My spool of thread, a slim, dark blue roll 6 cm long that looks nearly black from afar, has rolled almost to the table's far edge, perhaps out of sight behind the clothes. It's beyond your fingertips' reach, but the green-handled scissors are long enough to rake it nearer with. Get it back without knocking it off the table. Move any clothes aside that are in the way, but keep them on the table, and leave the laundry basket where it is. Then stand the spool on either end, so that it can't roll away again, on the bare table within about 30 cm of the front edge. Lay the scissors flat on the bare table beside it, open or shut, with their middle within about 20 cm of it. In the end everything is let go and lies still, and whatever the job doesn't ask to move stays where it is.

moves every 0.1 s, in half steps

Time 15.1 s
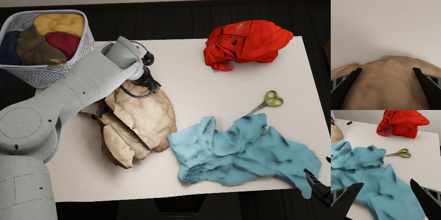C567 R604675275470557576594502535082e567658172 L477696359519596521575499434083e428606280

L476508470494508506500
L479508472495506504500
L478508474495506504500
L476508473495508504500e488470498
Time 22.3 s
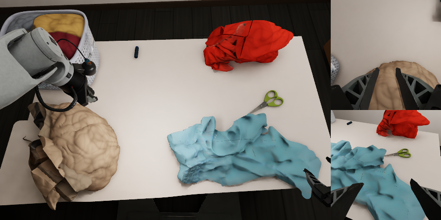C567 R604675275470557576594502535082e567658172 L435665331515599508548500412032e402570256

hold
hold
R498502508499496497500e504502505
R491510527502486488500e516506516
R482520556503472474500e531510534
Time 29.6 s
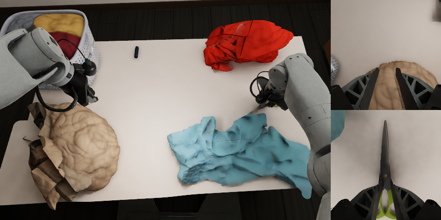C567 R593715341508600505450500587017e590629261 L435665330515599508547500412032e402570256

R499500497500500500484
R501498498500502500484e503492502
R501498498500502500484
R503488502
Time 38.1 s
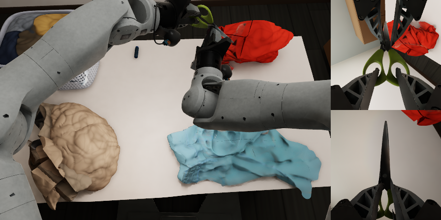C567 R531634369516506599444583504017e573579275 L520625373574549547443582504032e426584278

L501504505
L501504505
L502502504
L502502504
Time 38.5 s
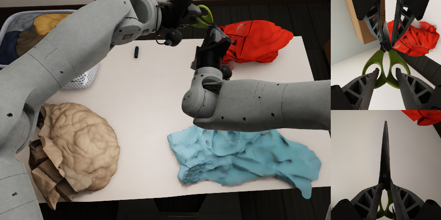C567 R531634369516506599444583504017e573579275 L522625373574549547443582504032e427584278

L501504505
L501504505
L501504505
L501502505
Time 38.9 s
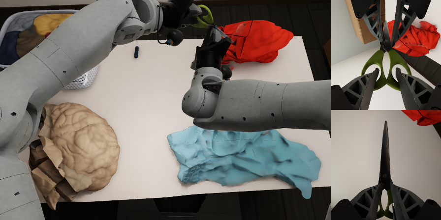C567 R531634369516506599444583504017e573579275 L522626374574549547443582504032e428585279

L500504504
L500504504
L501504505
L502502504
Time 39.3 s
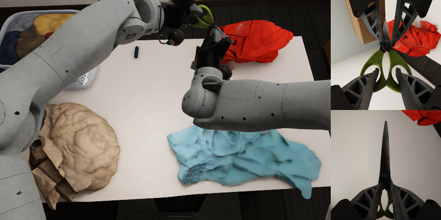C567 R531634369516506599444583504017e573579275 L523626374574549547443582504032e429585279

L501502503500500500468
L498500503500500500468
L498500503500498500480
L497500505500498500481
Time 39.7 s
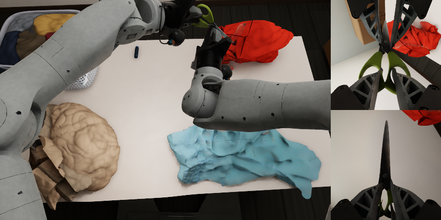C567 R531634369516506599444583504017e573579275 L523627374574549546443582504020e429585279

L495500504500498500481
L496500502
L496498502
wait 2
R500500500500500500540
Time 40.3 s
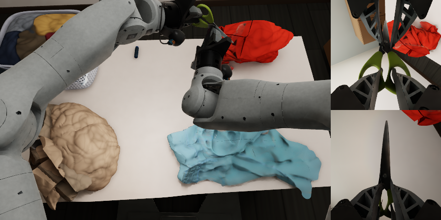C567 R531634369516506599444583504020e573579275 L523627374574549547443582504020e429585279

R500500500500500500540
R500500500500500500535
R500500500500500500516
hold
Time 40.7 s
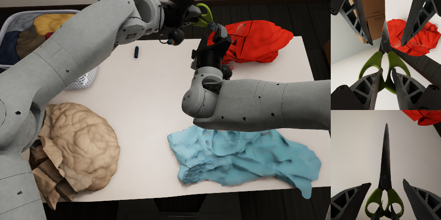C567 R531634369516506599444583504059e573579275 L523627375574549547443582504020e429585279

hold
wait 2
R498500487
R497498477
R498498476
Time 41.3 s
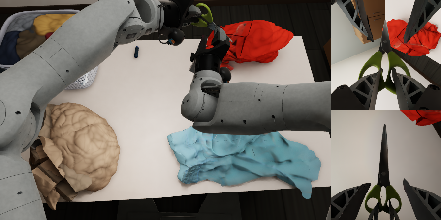C567 R530634366515506599444583504059e574578275 L523627375574549547443582504020e429585279

R501498478
R500498479
R499498481
R501498487
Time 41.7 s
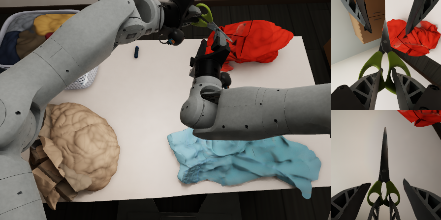C567 R530634363515506599444583504059e574578274 L523627375574549547443582504020e429585279

R501498489
R502498488
R502498488e492488498
R501498489e491486500
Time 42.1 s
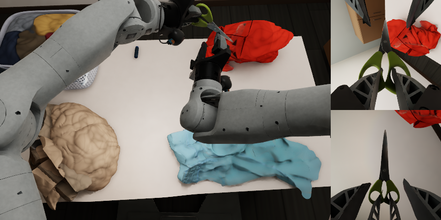C567 R530633360515506599443582504059e574576274 L523627375574549547443582504020e429585279

R499496490
R500500491
R502500492
R502500492
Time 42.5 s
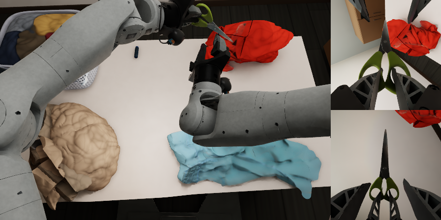C567 R529633358515506599444583504059e574576274 L523627375574549547443582504020e429585279

R502500492
R501500494e487486499
R501500494e485484498
R499496493
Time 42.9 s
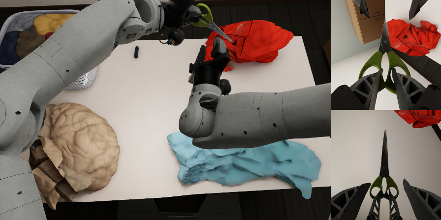C567 R529633357515506599443582504059e572574274 L523627375574549547443582504020e429585279

R502500492
R502500492
R502500492
R501500494e485484498
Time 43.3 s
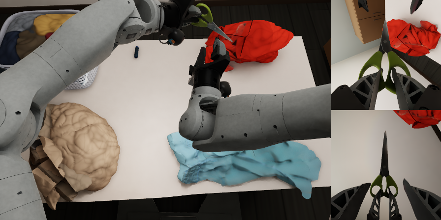C567 R529633355515506599444583504059e572573274 L523627375574549547443582504020e429585279

R503500495e482482499
R501496498
hold
hold
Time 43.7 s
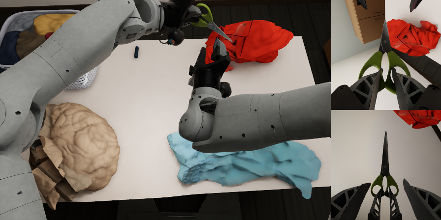C567 R529633355515506599444583504059e570571273 L523627375574549547443582504020e429585279

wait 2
L495508504502500501490e500502500
L481526512505496507490e497508501
L460550526506490517490e495516501
L438574536509486524490e493522501
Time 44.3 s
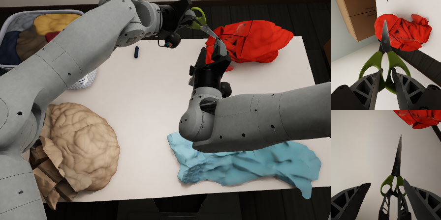C567 R529633355516506599444583504059e570571273 L517633378567553553436576505020e428587279

L420586544513484530490e490528501
L403598546514482536490e488534500
L393600547516480537490e488538500
L385600545518482540490e488540498
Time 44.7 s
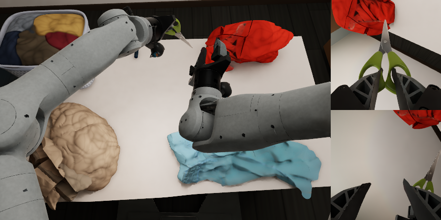C567 R529633355516506599444583504059e570571273 L500649387547559565420559504020e427592279

L380594540522482542490e486542497
L382584534523484541490e485542494
L389576524521488540490e485540494
L398564518522490538490e488540493
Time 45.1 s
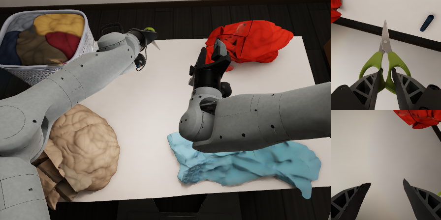C567 R529633355516506599444583504059e570571273 L474665396518555581404527503020e424601278

L410550513521492535490e486538492
L427542507519494531490e489534491
L443534502517498526490e491530492
L454526499516500521490e491524492
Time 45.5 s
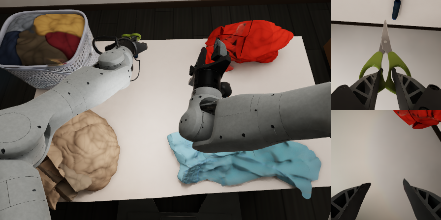C567 R529633355516506599444583504059e570571273 L461671398505544590400505503020e422607277

L464520498510498515490e492518493
L479516497505498507490e498512496
L491508500e498506499
L496504500
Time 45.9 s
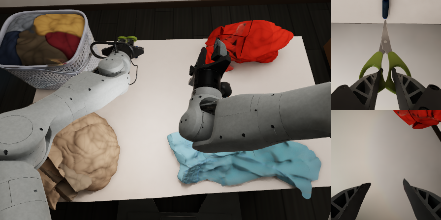C567 R529633355516506599444583504059e570571273 L457673398502541591400500502020e422609277

L497502498
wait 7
L502504513
L502508524502500501490
L505508519
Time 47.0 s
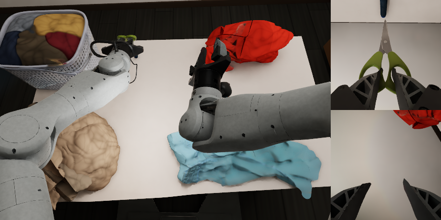C567 R529633355516506599444583504059e570571273 L456674400502540591400500502020e423610277

L505510519
L504508525503502499490
L504506521
L505508519
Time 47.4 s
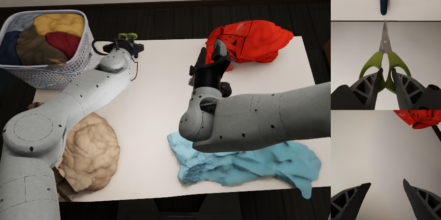C567 R529633355516506599444583504059e570571273 L457676405502539592400500503020e429613279

L507508525
L505508519
L506510517503500499490
L506514522
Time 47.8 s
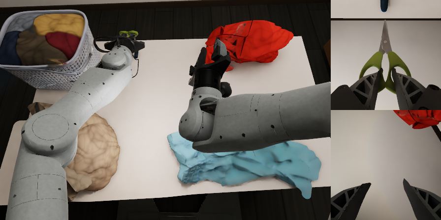C567 R529633355516506599444583504059e570571273 L457677409502538592400500503020e435617280

L505512515
L505516503504500500490
L503520495510500499490
L501526489507500499490
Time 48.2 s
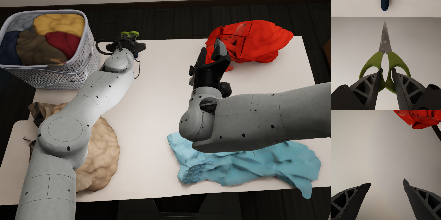C567 R529633355516506599444583504059e570571273 L457680410502533594400500502020e440621279

L501526489504500500490
L501516494
L502516492504500500490
L501514494
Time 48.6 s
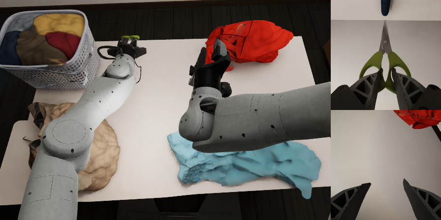C567 R529633355516506599444583504059e570571273 L457683409502530595400500502020e440623279

L501520494503502499490
L502502501486502501490
L501490505467500502490
L501470507465500501490
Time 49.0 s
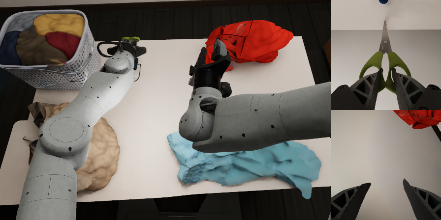C567 R529633355516506599444583504059e570571273 L457685408502544590400499503020e440620279

L500472500468500500490
L500478500482500499490
L501484503
L502496497498500499490
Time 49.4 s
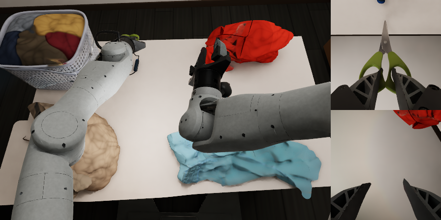C567 R529633355516506599444583504059e570571273 L457683407502554584400500503020e439615281

L500496496
L499492497
L499492497498500499490
L499492497
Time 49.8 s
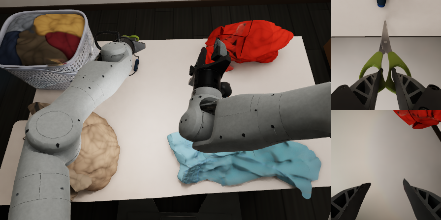C567 R529633355516506599444583504059e570571273 L457683406502555583400500503020e437615281

L499492497
L501494498498498499490
L501494498
L503492499
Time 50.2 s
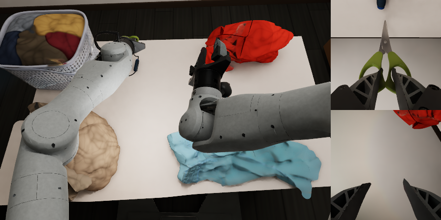C567 R529633355516506599444583504059e570571273 L457682405502556583400500502020e436614281

L502494501
L501494503
L501494503
L501494503
L501496503
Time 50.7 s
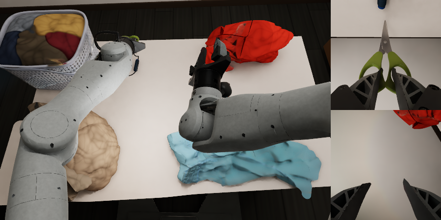C567 R529633355516506599444583504059e570571273 L457682405502556583400500502020e436613281

hold
hold
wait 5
L506498490487506502490
L514496480476510502490
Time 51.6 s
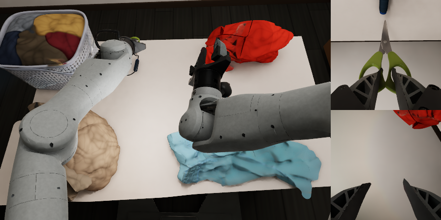C567 R529633355516506599444583504059e570571273 L458683404503560580400500504020e436613281

L509486489483508502490
L500490491490502501490
L498498483490500501490
L497498480493502501490
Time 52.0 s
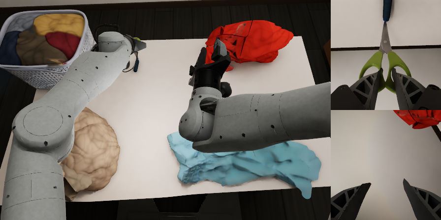C567 R529633355516506599444583504059e570571273 L460681400506569573400500508020e435609281

L495496481
L492500477497500501490
L493500475
L494498478
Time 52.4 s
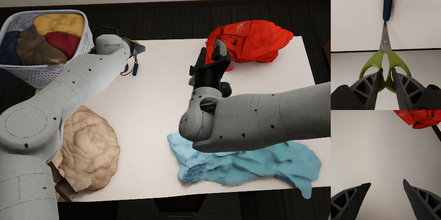C567 R529633355516506599444583504059e570571273 L459681396506570571400500508020e429606280

L494498478497498501490
L495488488
L497474501
L499468506
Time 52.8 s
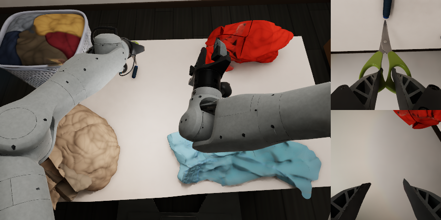C567 R529633355516506599444583504059e570571273 L459678394505571570400500507020e426604279

L499468506
L500482504
L497484494
L497484482
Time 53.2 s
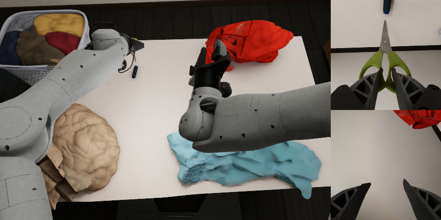C567 R529633355516506599444583504059e570571273 L459674394505571570400500507020e425602279

L497478480
L497476480
L497476480
L496476479
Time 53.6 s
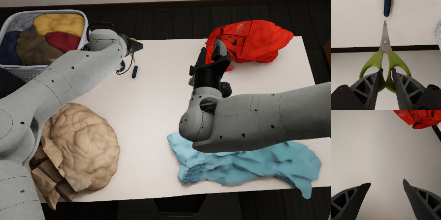C567 R529633355516506599444583504059e570571273 L459671390505571570400500507020e420599277

L496484486
L498492496
hold
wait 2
L502500501e500502500
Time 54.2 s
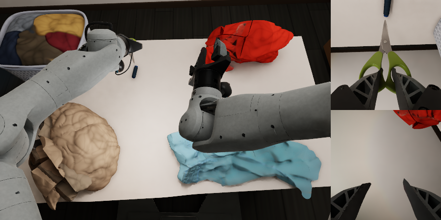C567 R529633355516506599444583504059e570571273 L459668389505571571400500507020e418598276

L516500500500500496490e502506501
L535502499501500489490e505514503
L552506497502498485490e509522505
L569506496499496481490e515530506
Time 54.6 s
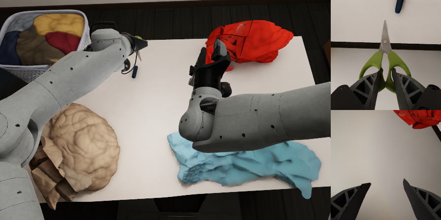C567 R529633355516506599444583504059e570571273 L466667389510569572400508506020e420601276

L583506492499494477490e518538505
L588504490499492469490e520544505
L590506484496490466490e521548503
L588504483493486464490e524554502
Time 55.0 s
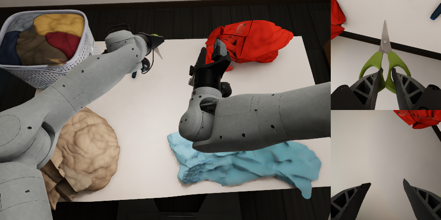C567 R529633355516506599444583504059e570571273 L483666388519566573404530498020e423610277

L587506481491482460490e528560500
L579508478488480456490e528564495
L568512474483478453490e527566490
L554516473478474453490e529568486
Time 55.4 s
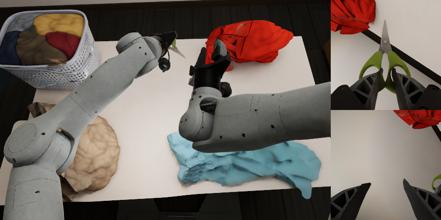C567 R529633355516506599444583504059e570571273 L497665385527565571420557479020e429622276

L542522471474470453490e530570480
L528530467470468451490e528572475
L514540464467468449490e527572469
L501550462461466450490e527572465
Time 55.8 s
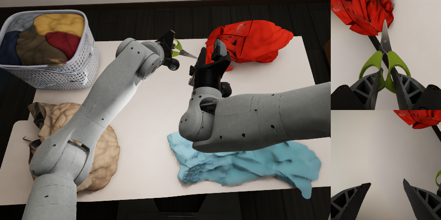C567 R529633355516506599444583504059e570571273 L500670379534568565452572449020e434635271

L490558457459464451490e529568461
L483564453456464452490e527566456
L475574447455466454490e525562452
L472576445455466454490e524558449
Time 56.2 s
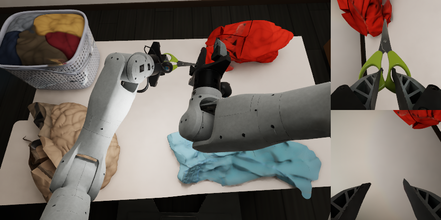C567 R529633355516506599444583504059e570571273 L496681370543573553493561421020e440648263

L467578440456466456490e523554448
L465576436457468459490e521548447
L466576435459472463490e520544449
L468570436463472465490e517538450
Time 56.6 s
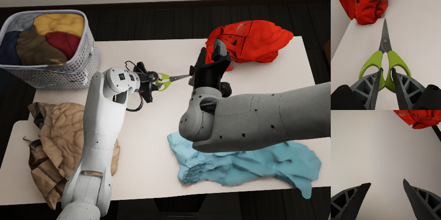C567 R529633355516506599444583504059e570571273 L488695358554573542526532409020e443657253

L471564438466474467490e516534452
L471558442470478472490e515528458
L476548449474482476490e514522464
L483538458479486481490e510516471
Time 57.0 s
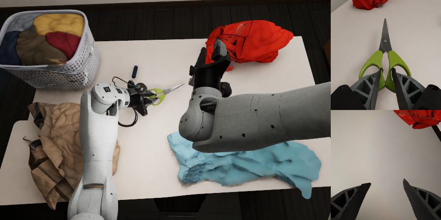C567 R529633355516506599444583504059e570571273 L483704349561570536543509410020e446661246

L488528468485490487490e506512478
L492518477491494492490e504508484
L498510487e503504490
L500504496
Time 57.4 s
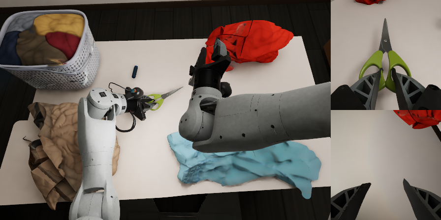C567 R529633355516506599444583504059e570571273 L481708345564569534547500412020e447663243

L501504498
L501504498
L501502498
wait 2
L501514498
L501526498498500503490
L501520498
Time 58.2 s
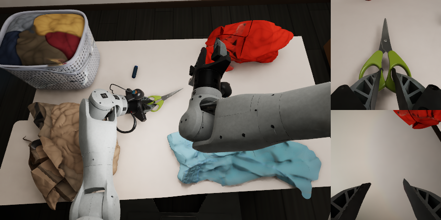C567 R529633355516506599444583504059e570571273 L481711344563570534548500412019e447663243

L502518501
L501524503500500504490e487498502
L502516501e484498500
L498506499
